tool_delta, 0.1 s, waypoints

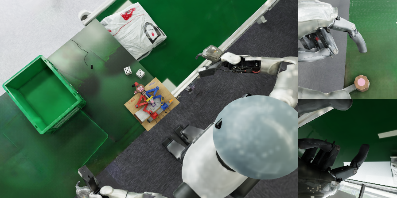R 304 1109 422, -25 97 1, -66 -18 73, 55, tips 96 90 104, 39 160 136, 15 103 70, -4 109 76, -20 105 68. L -366 1187 -254, -13 94 32, 93 1 37, 59, tips 99 -95 97, 41 -163 135, 15 -102 70, -3 -112 70, -17 -107 70. Camera 1236, -1 98 18, 100 1 0

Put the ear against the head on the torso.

R500499500500500500504t500501500i500499500 L500500516500500500477t497493500i499513500m500500500
